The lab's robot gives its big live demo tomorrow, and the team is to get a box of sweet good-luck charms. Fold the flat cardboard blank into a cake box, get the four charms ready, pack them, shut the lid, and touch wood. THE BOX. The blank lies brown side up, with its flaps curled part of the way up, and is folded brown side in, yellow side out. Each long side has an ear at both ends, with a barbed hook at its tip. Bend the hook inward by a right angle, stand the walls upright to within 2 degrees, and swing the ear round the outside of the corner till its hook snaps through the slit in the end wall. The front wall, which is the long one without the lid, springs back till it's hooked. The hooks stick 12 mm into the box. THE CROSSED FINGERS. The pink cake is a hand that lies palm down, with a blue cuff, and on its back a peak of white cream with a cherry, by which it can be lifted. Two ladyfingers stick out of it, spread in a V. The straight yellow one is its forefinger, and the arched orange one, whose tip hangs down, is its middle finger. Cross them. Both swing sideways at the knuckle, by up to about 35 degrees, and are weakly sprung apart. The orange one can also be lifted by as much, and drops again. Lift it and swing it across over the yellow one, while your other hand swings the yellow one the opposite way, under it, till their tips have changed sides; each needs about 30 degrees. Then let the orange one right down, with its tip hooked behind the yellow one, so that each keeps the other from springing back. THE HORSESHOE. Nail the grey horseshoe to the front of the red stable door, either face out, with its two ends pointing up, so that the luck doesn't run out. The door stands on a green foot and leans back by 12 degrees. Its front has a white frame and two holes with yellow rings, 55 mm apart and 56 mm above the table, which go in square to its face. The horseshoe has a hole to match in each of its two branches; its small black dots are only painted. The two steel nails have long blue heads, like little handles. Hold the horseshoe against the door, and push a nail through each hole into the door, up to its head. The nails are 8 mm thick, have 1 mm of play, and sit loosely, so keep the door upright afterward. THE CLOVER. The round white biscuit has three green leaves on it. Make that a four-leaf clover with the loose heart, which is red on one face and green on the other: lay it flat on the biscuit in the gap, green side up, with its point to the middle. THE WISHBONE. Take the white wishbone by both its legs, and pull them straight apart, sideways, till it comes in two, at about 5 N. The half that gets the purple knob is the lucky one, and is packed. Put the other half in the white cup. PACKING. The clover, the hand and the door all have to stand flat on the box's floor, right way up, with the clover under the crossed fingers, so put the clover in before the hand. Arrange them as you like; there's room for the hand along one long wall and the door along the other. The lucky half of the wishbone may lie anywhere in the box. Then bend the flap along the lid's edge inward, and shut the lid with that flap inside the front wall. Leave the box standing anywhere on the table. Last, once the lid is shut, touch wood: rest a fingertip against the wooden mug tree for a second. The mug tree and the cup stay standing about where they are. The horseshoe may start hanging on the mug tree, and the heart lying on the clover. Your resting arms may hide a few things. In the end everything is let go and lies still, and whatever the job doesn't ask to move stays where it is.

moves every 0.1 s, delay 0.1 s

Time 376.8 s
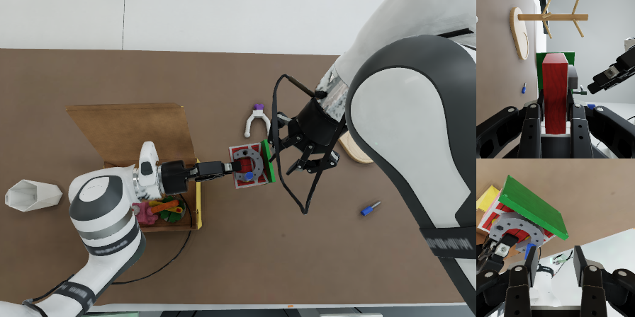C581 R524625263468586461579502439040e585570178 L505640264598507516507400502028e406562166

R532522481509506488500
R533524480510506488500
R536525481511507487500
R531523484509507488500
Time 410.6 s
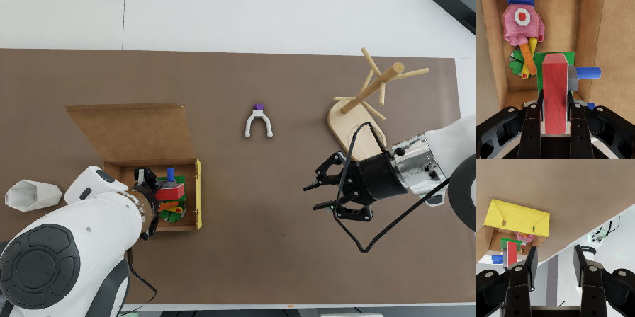C581 R540630247437573474541503409040e598555149 L457644250500598520495480598028e420559124

L503497517503501500490
L503494517504501500490
L503493517504501501490
L503492517504501501490
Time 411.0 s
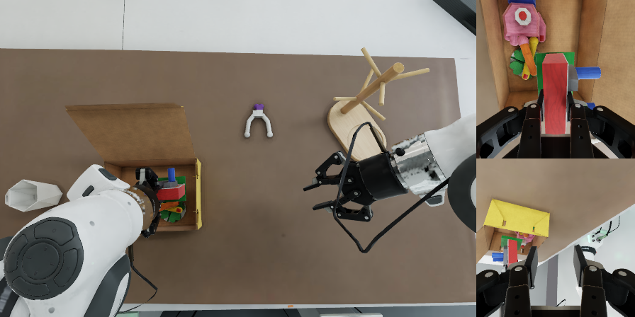C581 R540630247437573474541503409040e598555149 L457646250500598518494482598028e419558126

L503492517504501501490
L503491517504501501490
L503491517504501500490
L503491517504500500490
L503491517504500500490
L503491517504501500490
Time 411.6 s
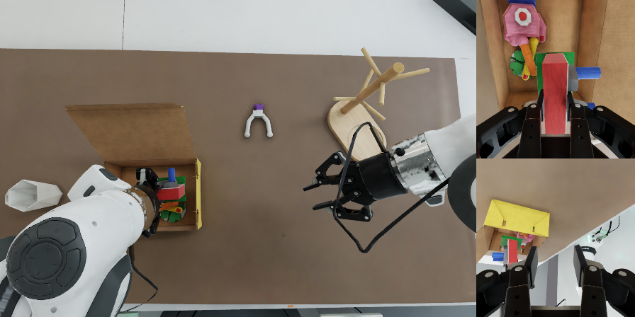C581 R540630247437573474541503409040e598555149 L457646250500598518494482598028e419558126

L503491517504501500490
L503503517504501500490
L503515517504501500490
L503526517504501500490
L502532516504501501490
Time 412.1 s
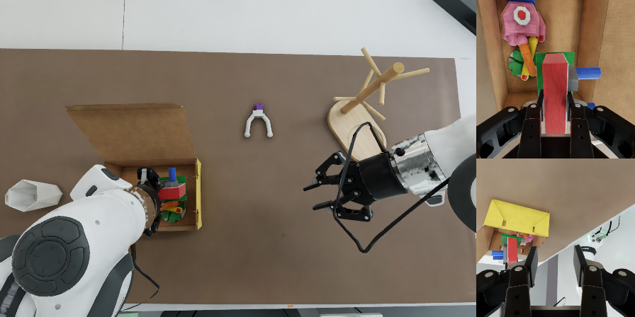C581 R540630247437573474541503409040e598555149 L457649250500598519494481598028e419558127

L502526515504501500490
L503520516504501500490
L503514516504501500490
L503511517504501500490
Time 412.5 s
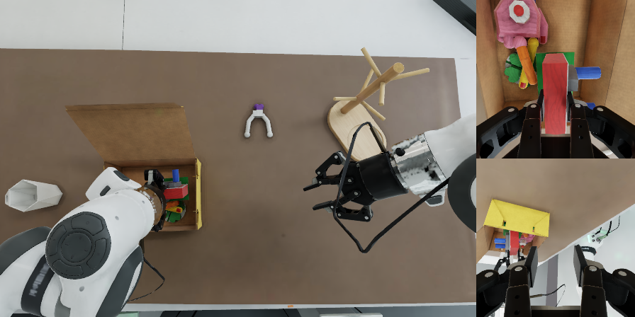C581 R540630247437573474541503409040e598555149 L457658250500598518494482598028e418558131

L504508516504502500490
L504506516505502500490
L505504516505502500490
L505504516505501500490
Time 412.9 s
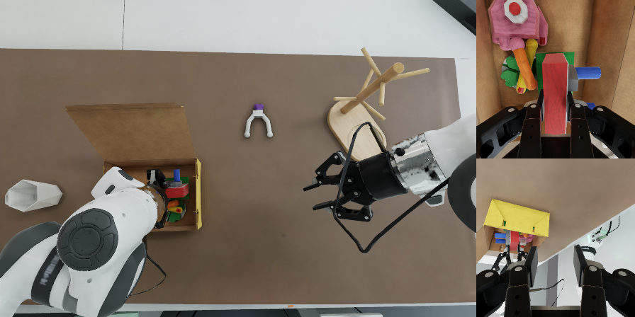C581 R540630247437573474541503409040e598555149 L457663251500598518494482598028e417558134

L505504516504501500490
L505504517504501500490
L505502517504502500490
L505499516504502499490
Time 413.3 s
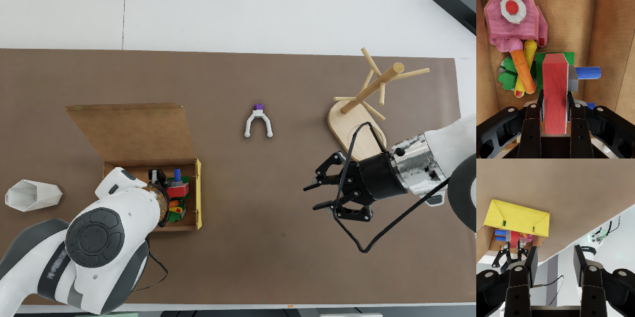C581 R540630247437573474541503409040e598555149 L456665251499598518494482598028e417557136

L506497515504502499490
L506495515505502499490
L506494515505502499490
L506494514505502500490
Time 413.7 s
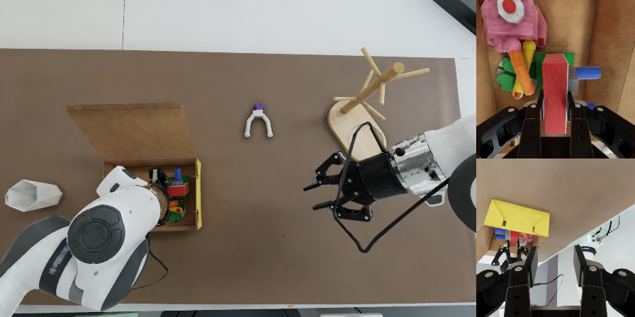C581 R540630247437573474541503409040e598555149 L456666252499598518494482598028e416557137

L505495513504502500490
L505495513504502500490
L505495513504502500490
L505494514504502500490
L505495514504501500490
L505495512503501499490
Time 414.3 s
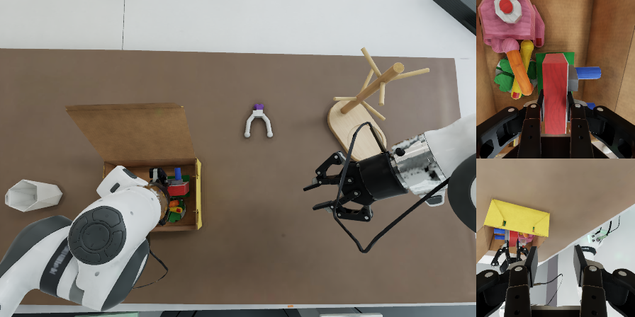C581 R540630247437573474541503409040e598555149 L456666252498598519495481598028e416557137

L506495511503501499490
L506494511503501499490
L506494511503501499490
L505494510503501499490
L505494510503501499490
L505494510503501499490
L505495510503501499490
L505495510503501499490
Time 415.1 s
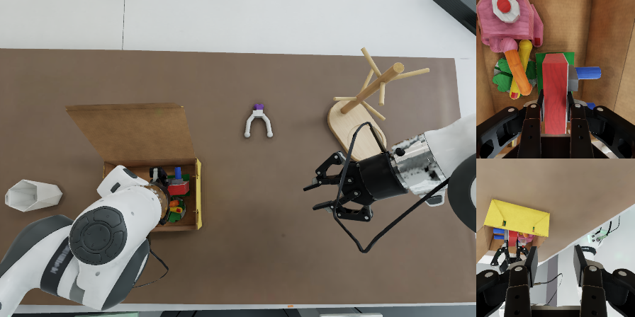C581 R540630247437573474541503409040e598555149 L457666253499598520494480598028e416557138

L504495509
L504496507
L504496507
L504496507
L504496507
L504496507
L504496507
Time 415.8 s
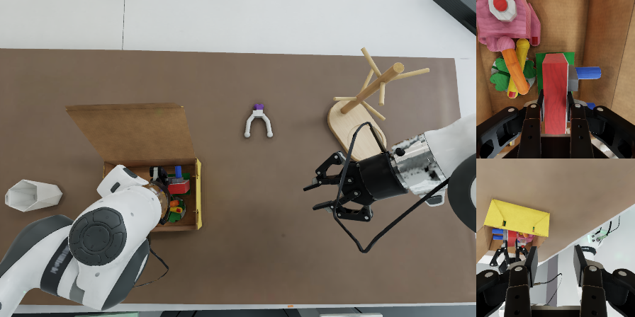C581 R540630247437573474541503409040e598555149 L457666253499598521495479598028e416557138

L504497506
L503498504
L502499503
hold
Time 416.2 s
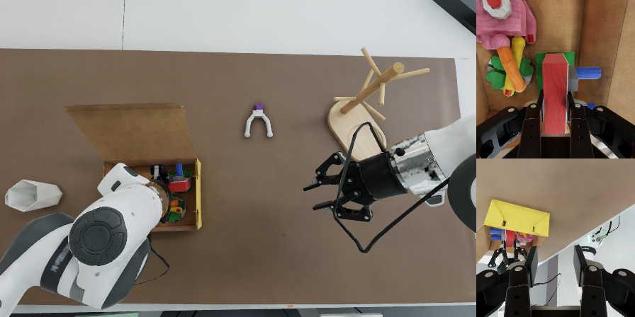C581 R540630247437573474541503409040e598555149 L458665255499598522495478597028e416557138

hold
L501504501
L501508501
L501509500
